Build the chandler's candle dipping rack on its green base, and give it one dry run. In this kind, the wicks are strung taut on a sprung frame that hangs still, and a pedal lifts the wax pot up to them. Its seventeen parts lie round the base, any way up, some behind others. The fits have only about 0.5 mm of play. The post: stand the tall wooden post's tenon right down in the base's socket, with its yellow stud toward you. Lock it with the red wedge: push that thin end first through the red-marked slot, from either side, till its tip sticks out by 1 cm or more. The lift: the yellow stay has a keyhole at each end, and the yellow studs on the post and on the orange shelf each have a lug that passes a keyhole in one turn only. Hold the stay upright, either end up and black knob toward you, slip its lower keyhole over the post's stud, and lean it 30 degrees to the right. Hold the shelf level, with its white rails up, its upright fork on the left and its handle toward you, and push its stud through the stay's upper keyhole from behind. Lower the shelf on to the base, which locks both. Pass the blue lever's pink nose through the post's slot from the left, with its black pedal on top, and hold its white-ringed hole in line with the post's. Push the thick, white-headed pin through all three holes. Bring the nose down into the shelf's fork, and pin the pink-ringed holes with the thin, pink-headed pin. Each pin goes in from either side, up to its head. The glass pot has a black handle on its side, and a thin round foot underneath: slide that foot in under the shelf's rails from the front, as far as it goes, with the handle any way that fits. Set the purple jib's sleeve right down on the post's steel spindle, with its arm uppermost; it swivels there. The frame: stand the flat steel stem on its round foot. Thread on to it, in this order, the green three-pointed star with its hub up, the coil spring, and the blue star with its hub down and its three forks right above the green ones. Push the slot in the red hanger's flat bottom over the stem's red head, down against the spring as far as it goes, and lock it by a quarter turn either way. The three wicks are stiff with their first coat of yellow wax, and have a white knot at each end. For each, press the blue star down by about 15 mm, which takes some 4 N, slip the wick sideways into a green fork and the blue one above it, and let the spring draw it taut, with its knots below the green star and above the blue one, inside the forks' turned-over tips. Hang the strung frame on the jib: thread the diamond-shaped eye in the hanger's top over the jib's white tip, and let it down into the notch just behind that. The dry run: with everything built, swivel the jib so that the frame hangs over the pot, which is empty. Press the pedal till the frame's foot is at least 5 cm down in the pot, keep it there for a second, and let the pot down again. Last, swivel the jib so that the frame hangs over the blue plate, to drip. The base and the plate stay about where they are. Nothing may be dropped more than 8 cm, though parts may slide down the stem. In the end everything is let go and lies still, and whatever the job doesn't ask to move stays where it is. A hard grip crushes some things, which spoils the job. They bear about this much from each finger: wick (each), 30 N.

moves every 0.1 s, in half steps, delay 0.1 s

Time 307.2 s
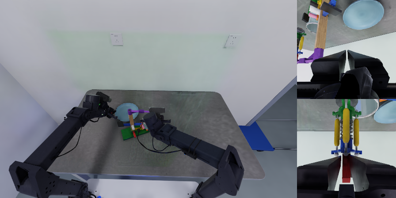C545 R509655370503548588400500503014 L449650371541568561418498557000

R489500500
R487500501
R487500501
R489500500
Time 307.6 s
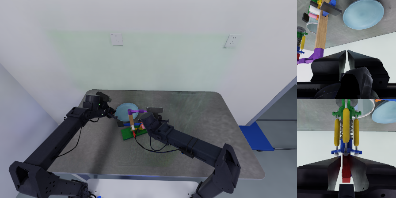C545 R507655370503548588400500503014 L449650371541568561418498557000

R489500500
R489500502
R487500501
R489500500
